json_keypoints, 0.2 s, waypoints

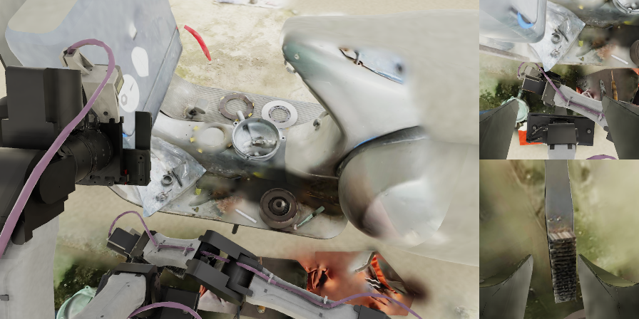R 149 287 -236, 23 20 -95, 92 -37 15, 47. L 144 245 349, 71 7 -70, 10 -100 0, 87. Camera -116 6 811, 54 10 -84, 18 -98 0
{"right": {"points": [120.9, 263.4, -121.8, 118.2, 299.2, -241.1, 179.5, 274.3, -231.2]}, "left": {"points": [59.6, 236.5, 434.0, 149.7, 191.4, 349.6, 139.1, 297.9, 349.4]}}

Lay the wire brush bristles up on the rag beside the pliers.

{"right": {"points": [126.5, 263.8, -127.3, 122.5, 298.5, -247.0, 185.0, 273.3, -237.0]}, "left": {"points": [59.7, 236.4, 434.2, 149.8, 191.3, 349.8, 139.3, 297.8, 349.5]}}
